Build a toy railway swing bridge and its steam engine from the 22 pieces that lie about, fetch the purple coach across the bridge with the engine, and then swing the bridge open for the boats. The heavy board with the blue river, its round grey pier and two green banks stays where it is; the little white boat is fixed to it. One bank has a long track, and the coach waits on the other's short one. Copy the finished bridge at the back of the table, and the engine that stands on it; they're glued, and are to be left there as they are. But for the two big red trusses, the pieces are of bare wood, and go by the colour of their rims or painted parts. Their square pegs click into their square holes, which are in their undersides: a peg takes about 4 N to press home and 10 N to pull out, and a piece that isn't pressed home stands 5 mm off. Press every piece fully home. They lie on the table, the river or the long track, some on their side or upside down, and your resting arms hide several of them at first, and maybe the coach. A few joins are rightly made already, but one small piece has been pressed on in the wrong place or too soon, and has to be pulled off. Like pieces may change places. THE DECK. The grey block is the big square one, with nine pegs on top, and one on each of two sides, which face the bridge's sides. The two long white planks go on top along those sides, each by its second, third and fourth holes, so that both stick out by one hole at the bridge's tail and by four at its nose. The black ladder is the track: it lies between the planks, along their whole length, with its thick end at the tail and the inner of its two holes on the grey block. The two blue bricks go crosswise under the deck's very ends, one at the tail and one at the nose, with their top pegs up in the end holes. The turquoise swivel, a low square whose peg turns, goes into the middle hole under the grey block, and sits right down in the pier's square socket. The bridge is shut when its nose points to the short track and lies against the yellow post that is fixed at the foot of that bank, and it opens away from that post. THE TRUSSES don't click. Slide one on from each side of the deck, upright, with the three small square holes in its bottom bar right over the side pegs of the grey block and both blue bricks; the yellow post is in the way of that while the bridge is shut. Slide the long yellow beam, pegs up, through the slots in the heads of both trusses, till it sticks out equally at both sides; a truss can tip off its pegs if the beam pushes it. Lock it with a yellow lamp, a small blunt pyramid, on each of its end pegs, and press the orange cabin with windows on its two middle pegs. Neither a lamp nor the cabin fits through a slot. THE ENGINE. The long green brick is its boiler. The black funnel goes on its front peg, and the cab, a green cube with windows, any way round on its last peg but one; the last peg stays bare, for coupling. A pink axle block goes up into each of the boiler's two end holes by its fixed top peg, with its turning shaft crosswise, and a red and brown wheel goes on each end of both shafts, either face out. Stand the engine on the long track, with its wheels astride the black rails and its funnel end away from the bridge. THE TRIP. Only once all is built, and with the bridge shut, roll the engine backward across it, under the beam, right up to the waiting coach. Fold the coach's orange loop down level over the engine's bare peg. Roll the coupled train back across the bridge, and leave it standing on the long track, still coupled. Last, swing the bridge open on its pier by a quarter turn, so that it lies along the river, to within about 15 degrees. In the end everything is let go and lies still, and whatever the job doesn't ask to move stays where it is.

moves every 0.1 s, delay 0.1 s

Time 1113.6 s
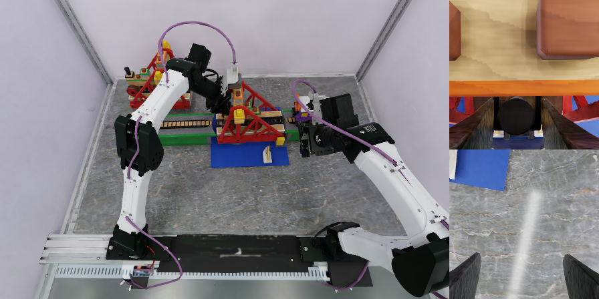C561 R565668346490582556599501517060 L505672390576565501501500400031

hold
hold
hold
R494495508499492500500 L499500500500500500508
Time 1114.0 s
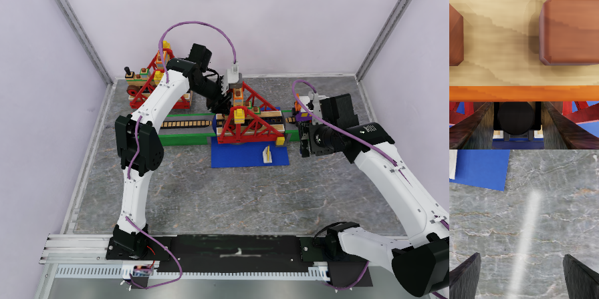C561 R565668346490582556599501517060 L505672390576565501502500400031

R488490515498484499500
R481489522498476500500 L500500500500500500525
R478493522496471500500 L499500500500500500524
R478498518496469500500 L499500500501501500519
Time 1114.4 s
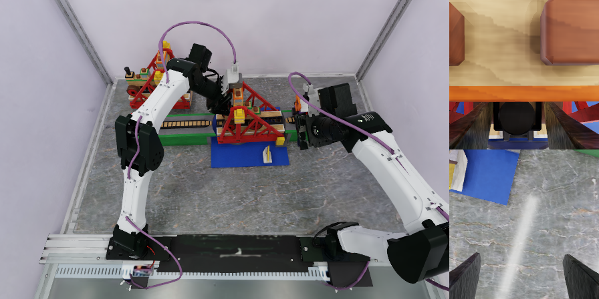C561 R562664353484582555596500528060 L505673390576565501502499400045

R477498518496467500500 L499498500
R476498517498467501494 L492487500
R475497517499466502494 L485477501
R475497516500466503494 L477470493
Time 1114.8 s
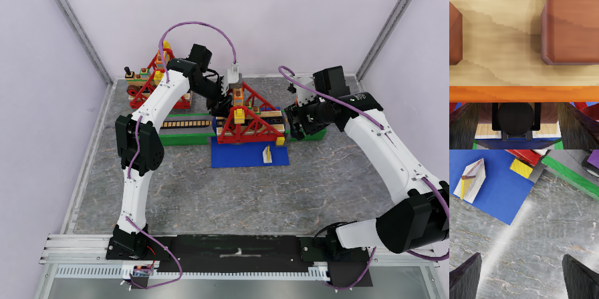C561 R556663361471582548585499552057 L505672389576565501502499400055

R475497516500466504500 L470468484
R475497517501467505500 L465479471499499500500
R474497516502467506500 L466478462
R474497515503467507495 L469475463502494501500
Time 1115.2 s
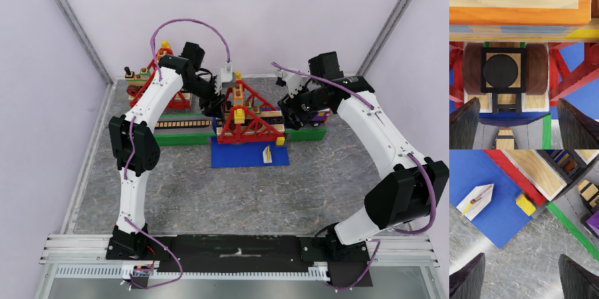C561 R550661369457580541567499574053 L497670385574567498503494400055

R473497514504467508495 L472474473504489503500
R473496515505467509500 L471481482503483506500
R473496515505468510500 L467489487501477508500
R473496514506468511500 L464494488499474509500
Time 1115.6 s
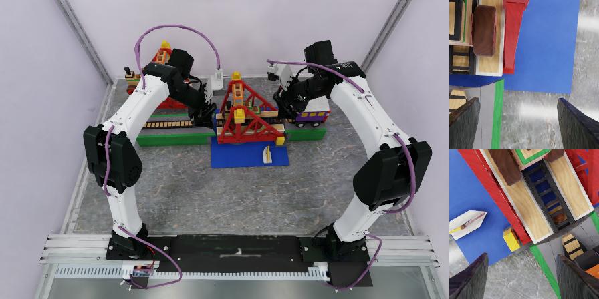C561 R543660378443575532545496589049 L490666373571571503511492401055

R473496513507469512500 L463495489499472510500
R472496512507470513500 L463492490500471509500
R472494512508470514500 L463492490501470509500
R470501510504473513500 L463493489501469508500
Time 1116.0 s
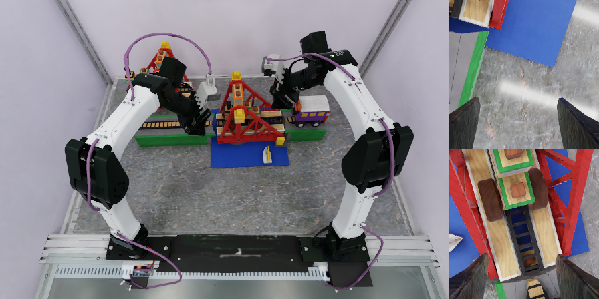C561 R537658387431568524521488597049 L481668367561578514535489407055

R468508507500475511500 L463494489502468507500
R469524497490482506500 L464495491502469506500
R471536488481487501500 L465495492503470505500
R476535479479491499500 L472494497504475504500
